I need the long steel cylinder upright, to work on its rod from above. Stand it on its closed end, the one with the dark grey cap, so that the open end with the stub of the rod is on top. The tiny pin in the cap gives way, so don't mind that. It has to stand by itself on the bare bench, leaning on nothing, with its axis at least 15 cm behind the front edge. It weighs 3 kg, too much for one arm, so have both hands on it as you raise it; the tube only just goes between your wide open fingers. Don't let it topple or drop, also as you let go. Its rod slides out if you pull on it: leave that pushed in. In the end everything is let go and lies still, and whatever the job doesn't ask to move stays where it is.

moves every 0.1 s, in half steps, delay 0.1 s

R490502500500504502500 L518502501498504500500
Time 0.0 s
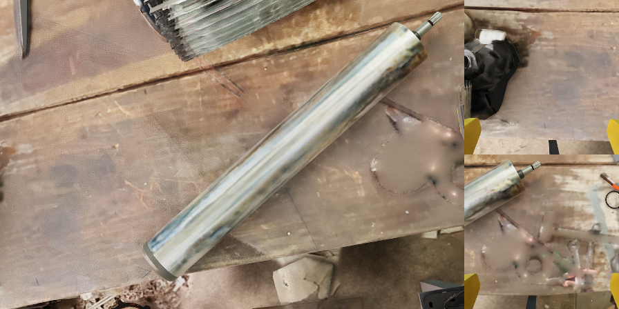C575 R556716302493587549598497519094 L335717261490588547598500521094

R481504503497508504500 L536504505496510501500
R464510506497516507500 L566508506494516501500
R454514508496524511500 L584512508494520501500
R439522511493536515500 L610516508491524502500
R431526511491544517500 L626518509489528504500
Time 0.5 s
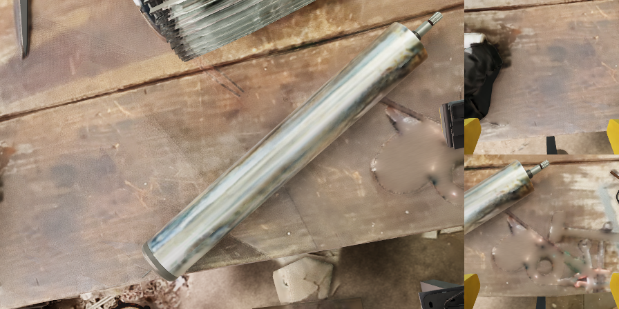C575 R549717303492588547599501515094 L348719263497589544600500507094

R428532515491550517500 L637522509489528504500
R430534515491554517500 L634530515487526504500
R430536517492554519500 L633534517487524504500
R430538517492554519500 L635534519489524504500
R430544517492554519500 L636530521491524502500
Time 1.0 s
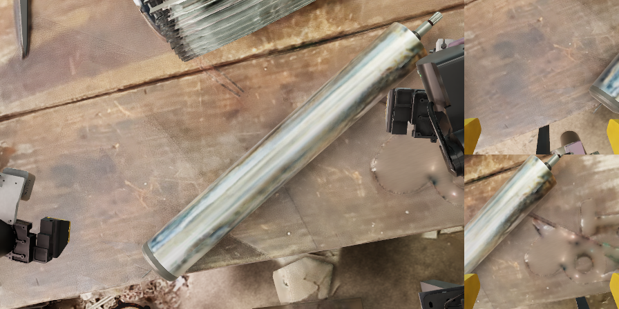C575 R531724305493590543599511492094 L379726265506594533598502478094

R428548517493554517500 L638526526496526501500
R430554517493554517500 L637530530498528500500
R431558520493554517500 L639534528496530499500
R433566522493554517500 L637544528494532499500
R432572524490552519500 L640552526493536497500
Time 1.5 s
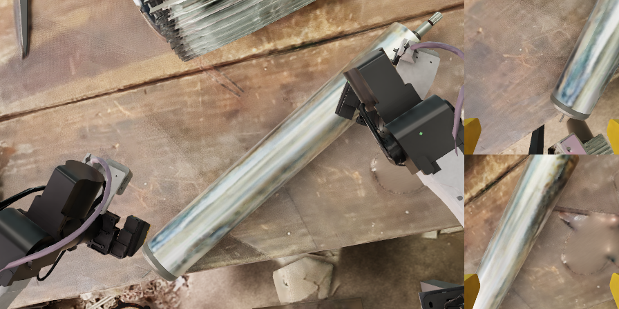C575 R515736308494592539591520465094 L408737268509597522590502456094

R438584525490552519500 L632564523493538497500
R442594528490554519500 L630574520491544496500
R454594526491550517500 L605576516491542496500
R465592524489544514500 L585574516491540494500
R480574519492536511500 L557556511493532493500
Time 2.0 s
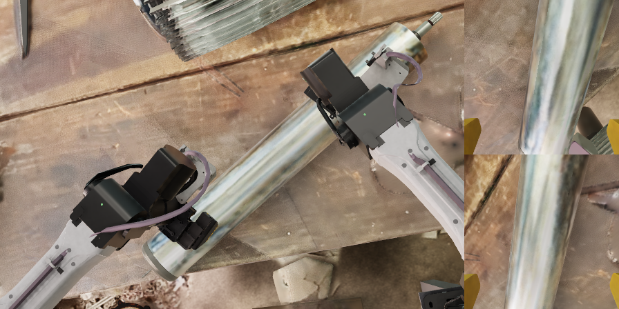C575 R502754314494593535574528439094 L432756272510599511576499435094

R487562514494528511500 L543542510495528493500
R493536507495518507500 L529518506499520494500
R498518502495512503500 L522506502499514494500
R498508500497506504500 L520498502501508494500
R498504502 L518496501501506494500
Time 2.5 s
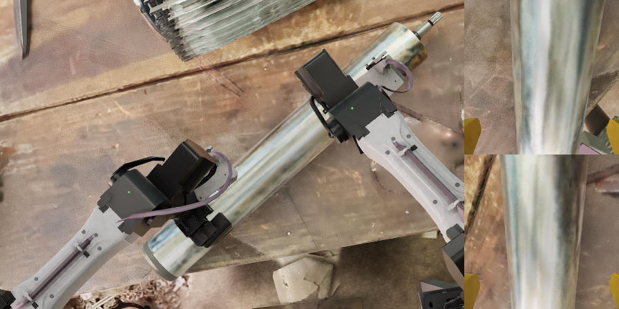C575 R500763317495594534564529429094 L436763273512599506568496427094

R498504500 L518496503501506494500
R496504499 L516498503501504494500
R498504500 L514498503
R498504502 L510496502
L508496501
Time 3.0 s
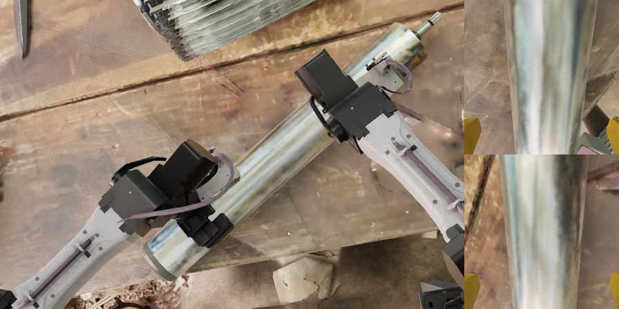C575 R499763316494594533563529428094 L437763273514599506567495426094

L504496503
hold
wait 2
R499510504 L502510500
R499520508500498498500 L506520499
R500536510 L507538497
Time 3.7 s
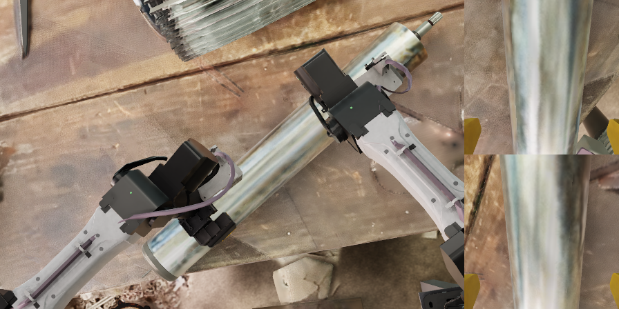C575 R499764317494594534563530428094 L439763274516598507566495425094

R500544512 L501556492495496505500
R504546513 L494566487492496509500
R506542513 L492566488492496509500
R506536511 L492558488495496507500
R504532511 L492552490495496507500
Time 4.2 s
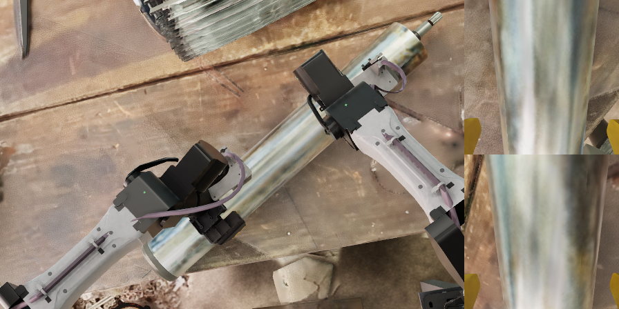C575 R498772320494594533562530428094 L442770276517598509566495425094

R504530509 L490550488495496507500
R504530509 L490550490495496507500
R504528509 L488550488495496507500
R504528509 L488548490495496507500
R504526511 L488548488495496507500
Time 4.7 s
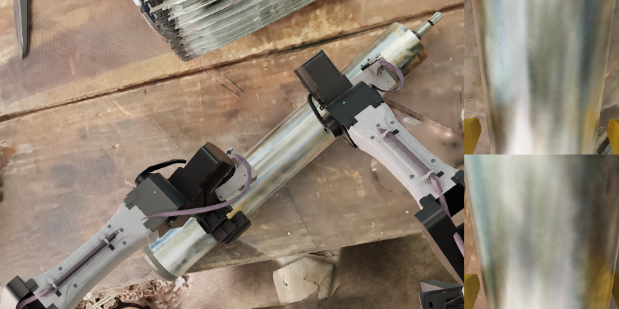C575 R497779322494594533562529427094 L443776276518598509566495425094

R504526511 L488546490495496507500
R502522511 L488544488495496507500
R502522511 L488544488495496507500
R502518509 L486540487495496507500
R502516509 L486538487495496507500
